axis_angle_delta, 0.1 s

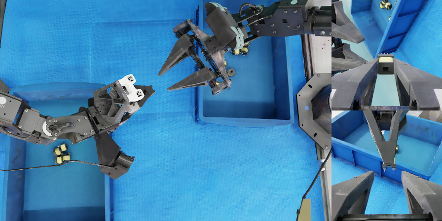R 24 -20 223, -50 83 -25, 86 52 1, 30. L -3 26 208, 44 -73 -52, -24 47 -85, 14. Camera -163 9 802, 21 -4 -98, 0 -100 4

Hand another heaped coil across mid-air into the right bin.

right position: 0.0 0.1 0.1; rotation: 0.56 0.81 0.17 0.6; gripper: 3.1
left position: 0.1 -0.5 1.3; rotation: -0.95 0.26 0.19 2.0; gripper: 0.0
